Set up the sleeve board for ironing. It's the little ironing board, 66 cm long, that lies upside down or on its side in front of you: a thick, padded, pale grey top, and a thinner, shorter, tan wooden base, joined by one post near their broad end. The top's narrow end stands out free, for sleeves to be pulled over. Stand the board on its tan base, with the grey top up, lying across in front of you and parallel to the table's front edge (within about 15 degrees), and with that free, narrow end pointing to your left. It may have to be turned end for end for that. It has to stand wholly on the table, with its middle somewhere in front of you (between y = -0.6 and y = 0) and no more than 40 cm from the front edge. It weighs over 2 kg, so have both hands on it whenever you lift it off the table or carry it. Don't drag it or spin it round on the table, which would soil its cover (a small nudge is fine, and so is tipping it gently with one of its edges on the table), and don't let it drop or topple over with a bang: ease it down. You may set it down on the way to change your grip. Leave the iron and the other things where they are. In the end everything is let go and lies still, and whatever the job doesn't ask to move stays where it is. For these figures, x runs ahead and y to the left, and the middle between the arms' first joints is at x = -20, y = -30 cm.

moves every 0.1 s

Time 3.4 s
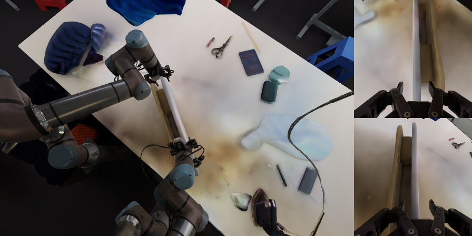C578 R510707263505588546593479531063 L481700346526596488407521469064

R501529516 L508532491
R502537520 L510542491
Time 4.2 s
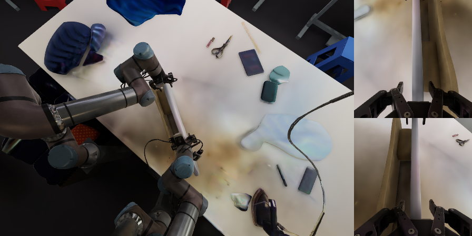C578 R511720269505588547593479531063 L485713343526596488407521469064

R500499500500500500460 L499500500500500500460
hold
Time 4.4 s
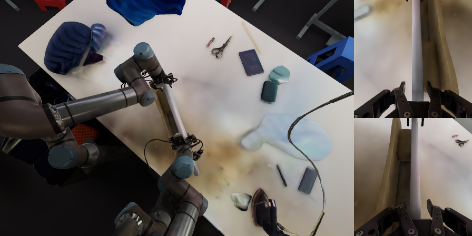C578 R511720270505588547593478531053 L485714343526596487407521469055

R499499499500500500460 L499499500500500499460
R499499499500500500462 L499499500500500499460
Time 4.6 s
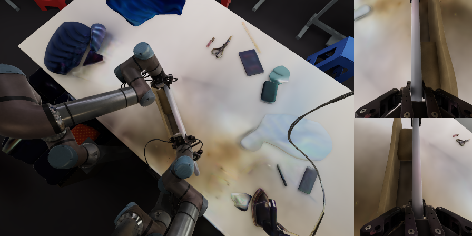C578 R511720269504588546593479531025 L485713343526596488407521469026

R500498500500500500475 L499499500500500500473
R500499500500500499475 L499499500500500500475
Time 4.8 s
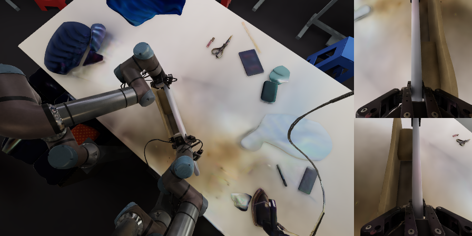C578 R511720269504589546593479531024 L485713343526596488407522469024

R500499500501500499475 L499500500500500500476
R500488500 L500489500500500500476
R499478500501501500490 L502479501500501500490
R491469494501510500490 L516469501500509500490
